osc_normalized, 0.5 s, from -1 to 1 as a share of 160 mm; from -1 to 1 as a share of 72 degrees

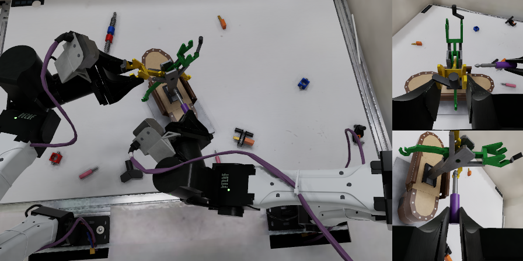R 216 -17 209, 96 21 -19, 28 -66 69, 14. L 299 85 267, 38 -92 -8, -92 -38 -1, 35. Camera -30 -28 804, 33 -1 -94, -7 -100 -1

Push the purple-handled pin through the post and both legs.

[0.000, 0.000, 0.000, 0.000, 0.000, 0.000, 1.00, 0.026, -0.066, -0.042, 0.000, 0.000, 0.000, 1.00]
